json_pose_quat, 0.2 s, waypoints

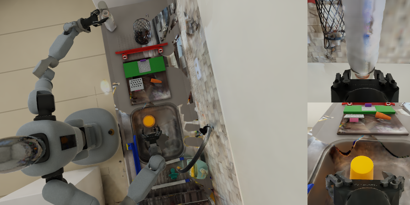R 523 -7 -6, 1 77 -64, 100 -1 0, 97. L 391 744 189, 91 -1 42, 1 100 1, 57. Camera 537 16 1456, 3 9 -100, 98 -19 1
{"right": {"position": [0.523, -0.007, -0.006], "rotation": [0.299, -0.642, -0.638, -0.303], "gripper": 0.097}, "left": {"position": [0.391, 0.744, 0.189], "rotation": [0.843, 0.005, 0.538, -0.003], "gripper": 0.057}}

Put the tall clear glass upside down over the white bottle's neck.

{"right": {"rotation": [0.299, -0.642, -0.638, -0.302], "gripper": 0.098}, "left": {"position": [0.390, 0.745, 0.184], "rotation": [0.845, 0.003, 0.535, -0.003], "gripper": 0.016}}
